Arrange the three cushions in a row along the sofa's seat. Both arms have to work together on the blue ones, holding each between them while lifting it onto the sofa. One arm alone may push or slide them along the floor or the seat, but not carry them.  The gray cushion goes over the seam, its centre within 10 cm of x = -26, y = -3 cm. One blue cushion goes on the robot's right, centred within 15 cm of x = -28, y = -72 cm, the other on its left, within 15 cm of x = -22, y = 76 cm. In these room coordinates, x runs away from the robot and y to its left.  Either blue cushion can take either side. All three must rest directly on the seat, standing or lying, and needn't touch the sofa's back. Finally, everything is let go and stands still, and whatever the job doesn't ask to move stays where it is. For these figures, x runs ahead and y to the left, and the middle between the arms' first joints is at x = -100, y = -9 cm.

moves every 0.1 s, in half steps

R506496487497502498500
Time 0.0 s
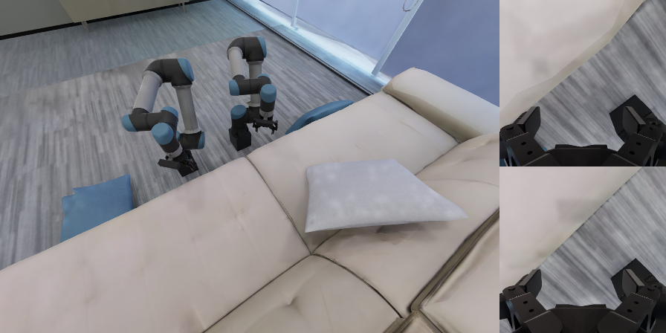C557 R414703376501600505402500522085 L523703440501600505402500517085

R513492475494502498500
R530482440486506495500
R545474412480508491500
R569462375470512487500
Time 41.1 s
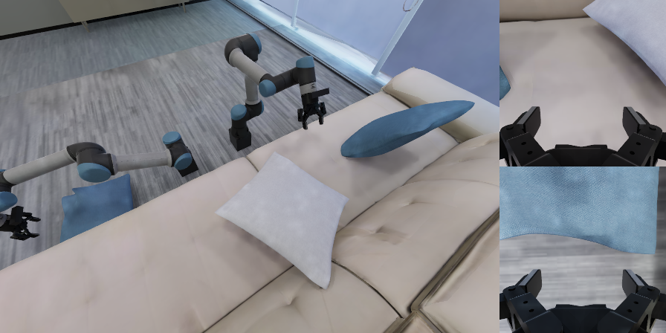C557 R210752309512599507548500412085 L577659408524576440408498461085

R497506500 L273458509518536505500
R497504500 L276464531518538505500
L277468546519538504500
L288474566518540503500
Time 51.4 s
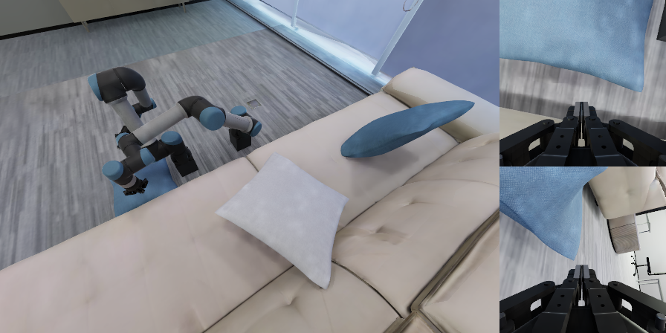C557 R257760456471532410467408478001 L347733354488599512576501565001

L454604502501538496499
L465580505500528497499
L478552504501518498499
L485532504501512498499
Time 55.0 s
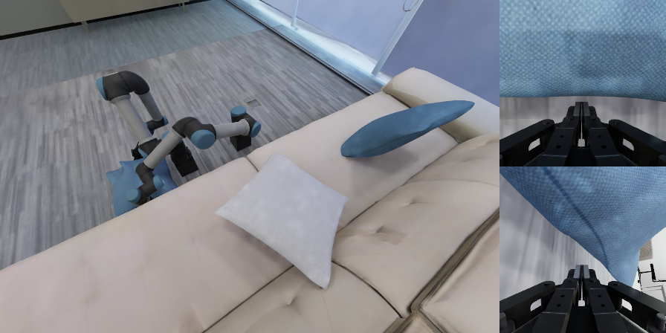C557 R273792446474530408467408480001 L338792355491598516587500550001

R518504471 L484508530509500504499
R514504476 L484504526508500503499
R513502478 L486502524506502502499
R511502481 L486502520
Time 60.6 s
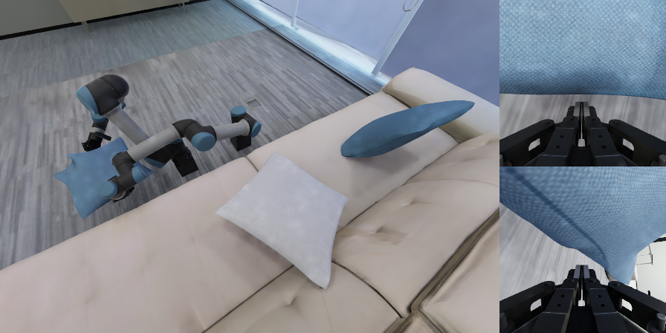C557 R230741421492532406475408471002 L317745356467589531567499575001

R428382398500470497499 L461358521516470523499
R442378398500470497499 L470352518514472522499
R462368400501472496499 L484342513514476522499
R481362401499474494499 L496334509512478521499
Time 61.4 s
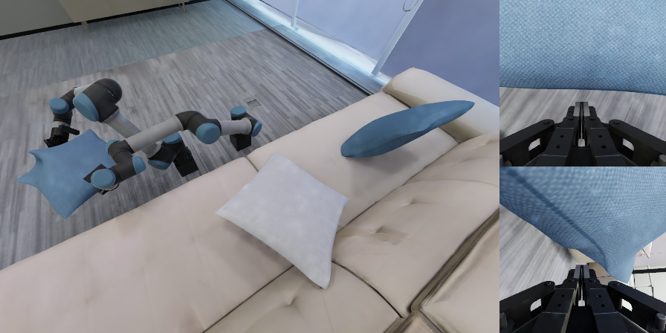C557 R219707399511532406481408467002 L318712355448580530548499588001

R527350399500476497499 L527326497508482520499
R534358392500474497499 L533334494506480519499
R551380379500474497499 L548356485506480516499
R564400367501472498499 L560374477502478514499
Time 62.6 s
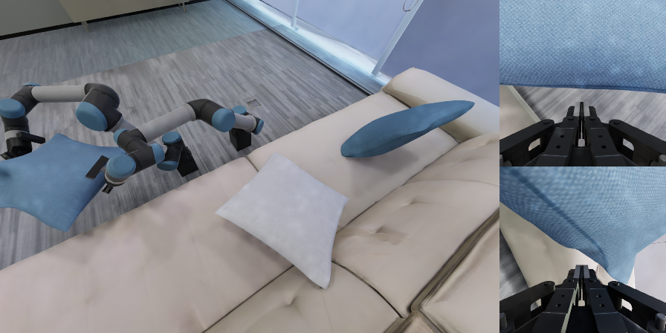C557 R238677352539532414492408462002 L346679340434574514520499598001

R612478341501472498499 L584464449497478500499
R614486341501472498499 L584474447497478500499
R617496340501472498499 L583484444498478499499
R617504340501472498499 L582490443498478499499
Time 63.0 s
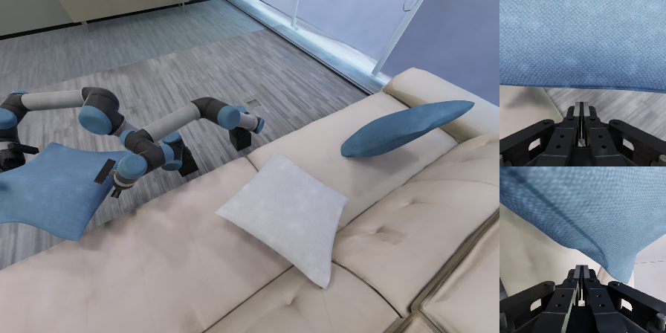C557 R249674334548532418496408462002 L358677332434575507510499600001

R620510340502472497499 L580494441500478497499
R622512341502472497499 L580496441498478496499
R623514342502472497499 L580496439498478496499
R623514342502472497499 L578496438498478496499
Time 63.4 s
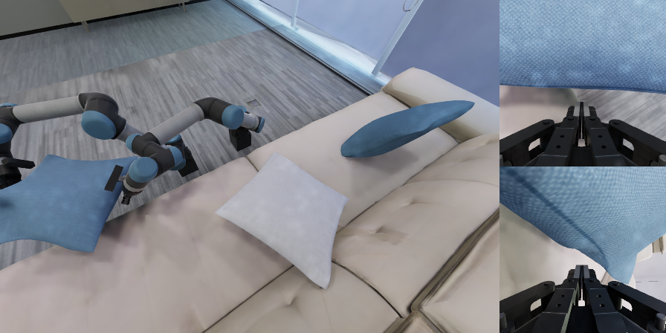C557 R261675315557532424500408461002 L369678324436577500499499600001

R625516343502472497499 L577496439498478496499
R625516343502472497499 L575498438500480497499
R626518344501472498499 L574502437500480497499
R628520346501472498499 L574504437500480497499
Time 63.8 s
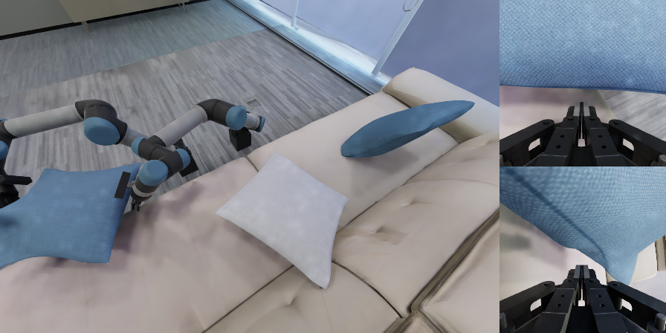C557 R274676296564532430504408462002 L380679316438578494490499599001

R630522347501472498499 L571508437500478497499
R631522348502472497499 L571510437500478497499
R630524349502472497499 L570512439500478497499
R632524351502472497499 L568512438500478497499
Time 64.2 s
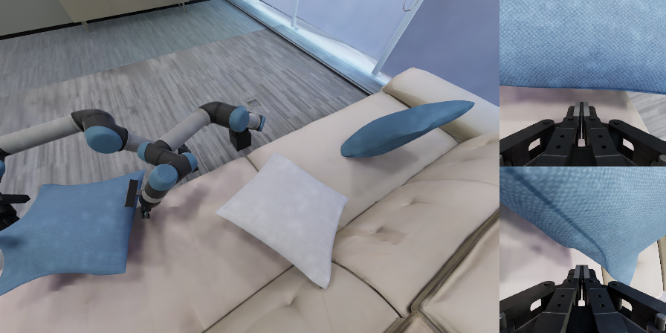C557 R287678278571532437508408462002 L391680309441580488480499598001

R633526352502472497499 L566512437500478497499
R633526352502472497499 L566512437500478497499
R635526353502472497499 L565512436501480496499
R637526354502472497499 L565514436501480496499
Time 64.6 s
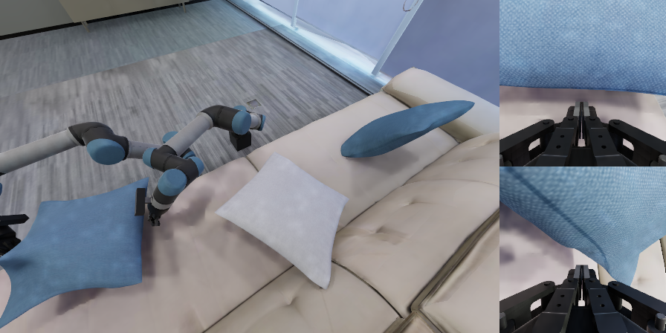C557 R300680260578531445511408463002 L401682301444581483470499595001

R629530366504474498499 L557518440501480496499
R622534375503476500499 L551522445500482497499
R603542399503480500499 L535530456500486500499
R587548417503482500499 L524536466500488500499
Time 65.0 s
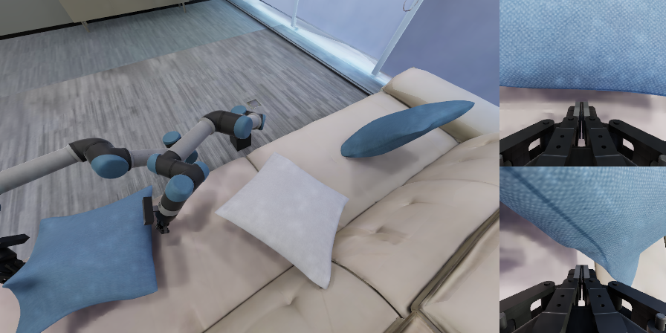C557 R312683245582531452515408465002 L409685294447582479462499593001

R568554438504486498499 L511542474499492502499
R556558451504488498499 L502546480499494502499
R546558462504490498499 L496546485
R541558470504492498499 L492542490
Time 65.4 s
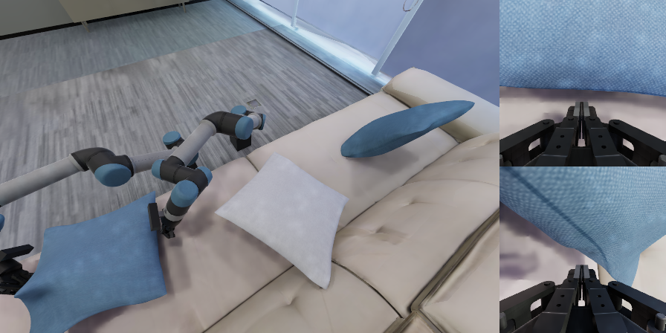C557 R317688239584531456516408465002 L412692291449583477459499591001

R536548476503492500499 L489530492496498502499
R533540481503494500499 L486520495
R528530488 L485508497
R526522491 L484498498
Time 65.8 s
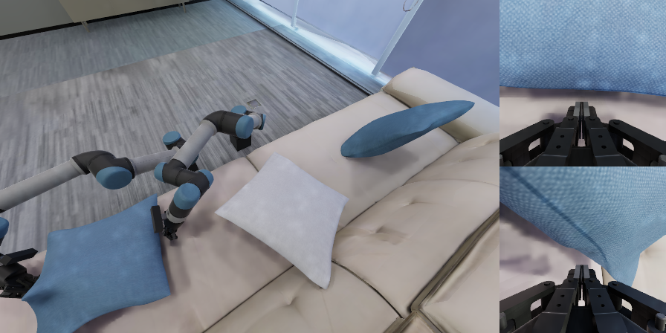C557 R318692237585531457516408465002 L412695290449583476457500590001

R523516494 L483498500
R524514497 L483498500
R524512497 L484498501
R524512497 L484498501
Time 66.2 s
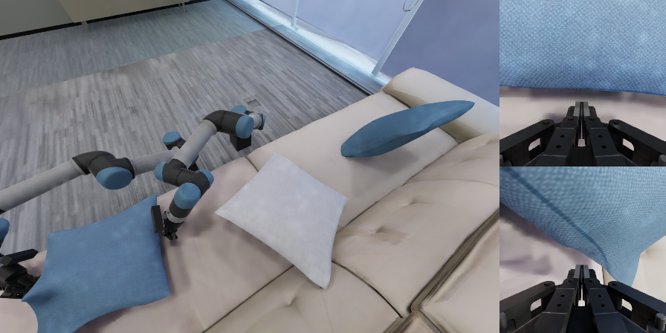C557 R318693237585531457517408465002 L412695290449582476457500590001

R524512497 L484498501
R524512497 L484498501
R523510499 L484498501
R523510499 L484498501
R523510499 L484498501
R523510499 L484498501
R523510499 L484498501
R523510499 L484498501
R520510497 L488498504
R515510496 L491498506
R505508493 L503498510
R495508494 L514498515
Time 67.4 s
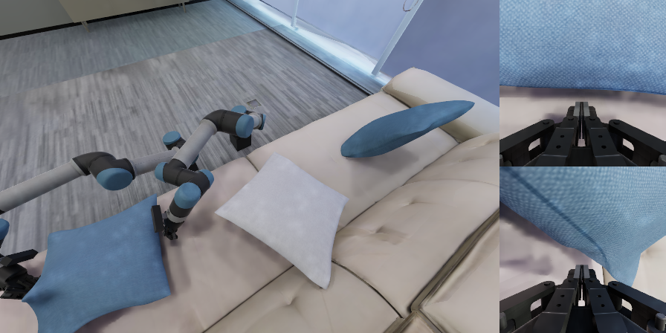C557 R318693236585532457517408465002 L413695290449582475457500590001

R480498508501496498514 L524490524
R466490520501498498511 L534482531
R456478549501498498535 L532458542500502500520
R449466576501500498535 L528438551500500500520
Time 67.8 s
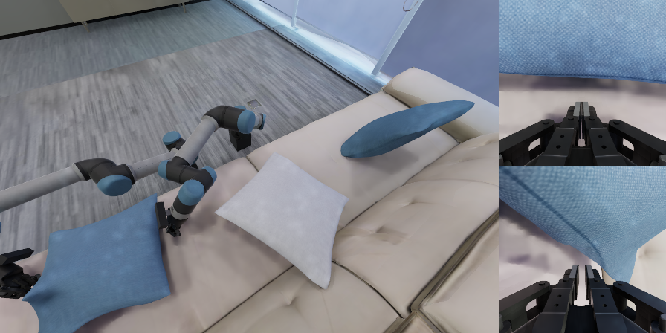C557 R315691239585532458517408465011 L416694294448582476458500591001

R445458599501500498540 L516414560500500500540
R442450613501500498540 L505394569500500500540
R446446619501500498540 L497380574500500500540
R448444615501500498540 L490372576499500502540
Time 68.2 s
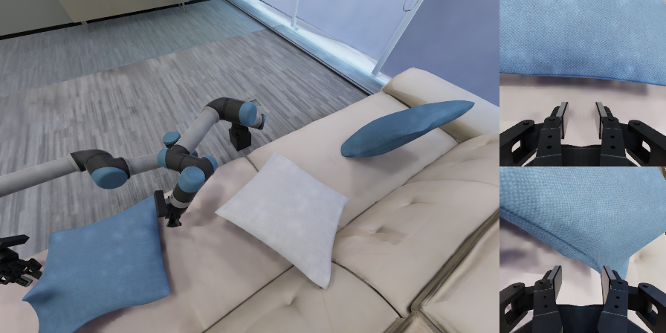C557 R309685251586531459517408465048 L417683301448582476458500591035

R457452599501500498540 L488378572499500502540
R464460582500500500534 L488384570499500502540
R474472558500500500527 L490406556500500500540
R484482537500500500516 L493426544500500500531
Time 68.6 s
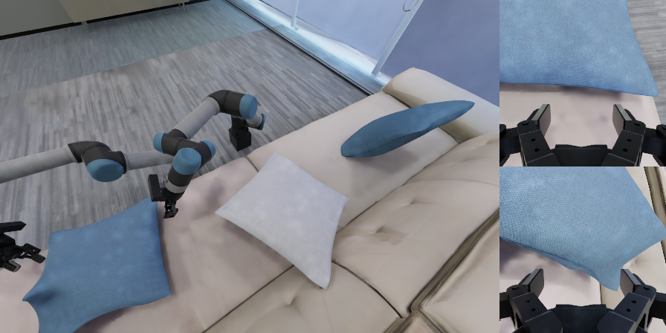C557 R305680261586531459517408465083 L415670309448582476458500591070

R489490522500502500505 L495450531500500500520
R492494511 L497466518500500500510
R495498507 L499478512
R495498504 L498484506
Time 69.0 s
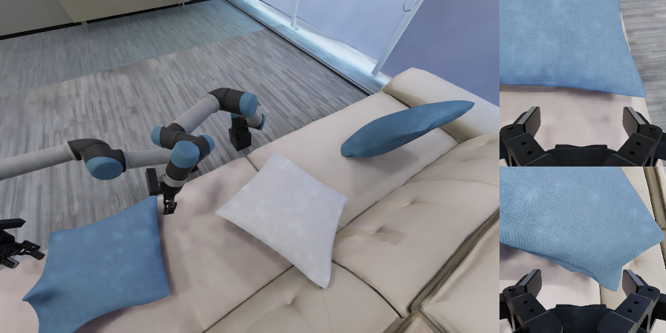C557 R304679263586531459517408465085 L415667312448582477458499591085

R496500502 L499486504
L500488503
L500490503
L500492500
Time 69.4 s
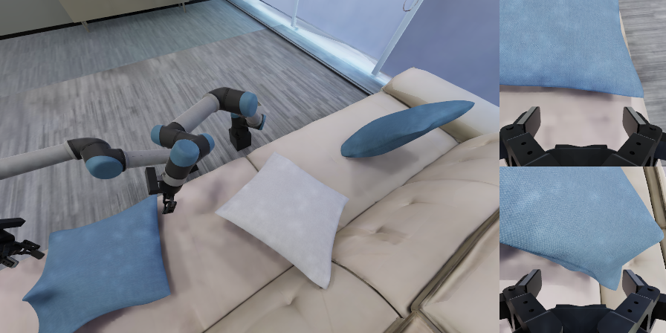C557 R303679263585531458516408464085 L415665312448582476458499591085

L500496500
hold
hold
hold
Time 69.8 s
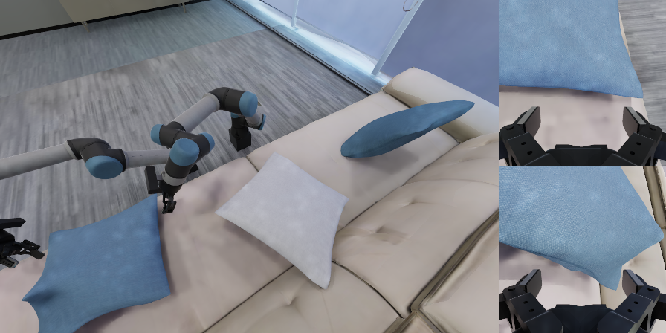C557 R303679263585531458516408464085 L415665312448582476458500591085

hold
hold
hold
hold
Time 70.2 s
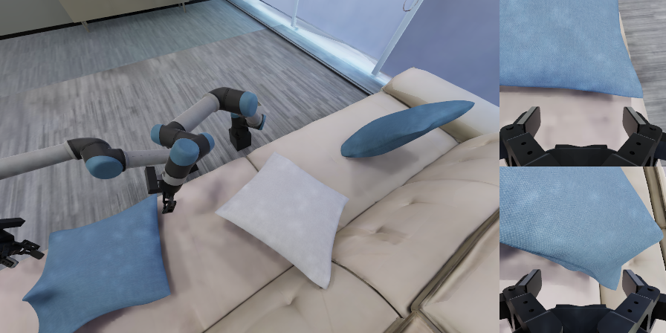C557 R303679263585531458516408465085 L415665312448582476458500591085

hold
hold
hold
hold
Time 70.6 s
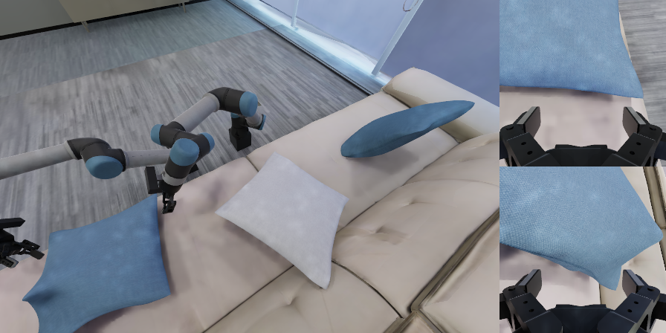C557 R303679263585531458516408465085 L415665312448582476458500591085

hold
hold
hold
hold
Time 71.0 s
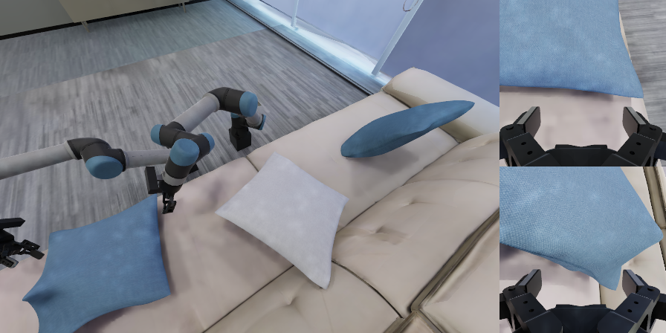C557 R303679263585531458516408465085 L415665312448582476458500591085

done
